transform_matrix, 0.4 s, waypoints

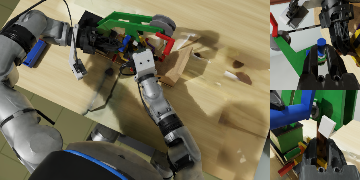R 354 120 123, 71 70 -4, 70 -71 4, 15. L 301 135 179, 33 -91 -26, -2 26 -96, 13. Camera 107 -5 712, 19 9 -98, 43 -90 0
right matrix: 0.001 0.701 0.713 0.354 0.050 -0.712 0.700 0.120 0.999 0.035 -0.036 0.123; gripper: 0.015
left matrix: -0.944 -0.024 0.329 0.301 -0.323 0.263 -0.909 0.135 -0.064 -0.964 -0.256 0.179; gripper: 0.013

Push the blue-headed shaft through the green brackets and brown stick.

right matrix: 0.000 0.701 0.713 0.354 0.048 -0.712 0.700 0.120 0.999 0.034 -0.034 0.123; gripper: 0.000
left matrix: -0.941 -0.010 0.340 0.304 -0.330 0.270 -0.905 0.135 -0.082 -0.963 -0.257 0.179; gripper: 0.000
